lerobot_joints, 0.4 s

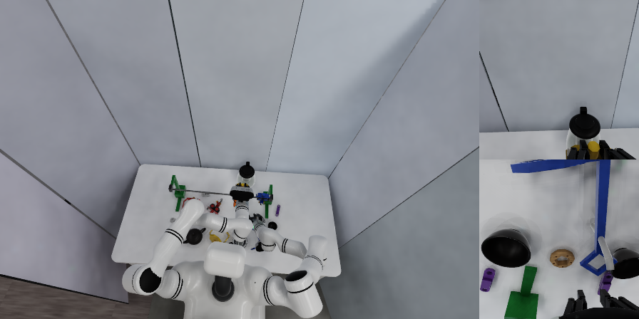R joints 36 100 -156 -83 -2 46 -98, 409 -109 49, 62 18 -77, -28 96 0, 24. L joints -95 -114 158 72 -24 -85 -110, 486 -47 258, 86 1 -50, -2 -100 -5, 15. Camera -103 -35 1409, 54 1 -84, 6 -100 3
{"right_j1.pos": 36.0, "right_j2.pos": 100.3, "right_j3.pos": -155.9, "right_j4.pos": -83.2, "right_j5.pos": -1.5, "right_j6.pos": 46.4, "right_j7.pos": -98.3, "right_grip.pos": 40, "left_j1.pos": -95.3, "left_j2.pos": -113.9, "left_j3.pos": 157.5, "left_j4.pos": 72.0, "left_j5.pos": -24.0, "left_j6.pos": -85.2, "left_j7.pos": -110.2, "left_grip.pos": 26}

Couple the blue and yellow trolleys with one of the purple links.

{"right_j1.pos": 36.0, "right_j2.pos": 100.3, "right_j3.pos": -155.9, "right_j4.pos": -83.2, "right_j5.pos": -1.5, "right_j6.pos": 46.4, "right_j7.pos": -98.3, "right_grip.pos": 39, "left_j1.pos": -95.4, "left_j2.pos": -115.2, "left_j3.pos": 157.8, "left_j4.pos": 77.2, "left_j5.pos": -23.5, "left_j6.pos": -90.6, "left_j7.pos": -113.0, "left_grip.pos": 0}
